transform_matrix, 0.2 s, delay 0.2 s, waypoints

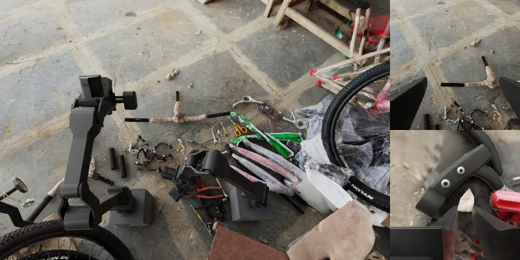R 103 22 25, 0 0 -100, 70 -71 0, 16. L 350 269 486, 77 1 -63, 0 -100 -1, 86. Camera -132 -4 1119, 46 -3 -89, -5 -100 1
right matrix: 0.715 0.700 0.003 0.103 0.700 -0.715 -0.001 0.022 0.002 0.003 -1.000 0.025; gripper: 0.016
left matrix: 0.634 0.002 0.773 0.350 -0.005 -1.000 0.007 0.269 0.773 -0.008 -0.634 0.486; gripper: 0.086

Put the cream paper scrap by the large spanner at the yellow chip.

right matrix: 0.920 0.391 0.000 0.183 0.391 -0.920 0.008 0.040 0.003 -0.007 -1.000 0.050; gripper: 0.013
left matrix: 0.634 0.002 0.774 0.350 -0.005 -1.000 0.007 0.269 0.774 -0.008 -0.634 0.487
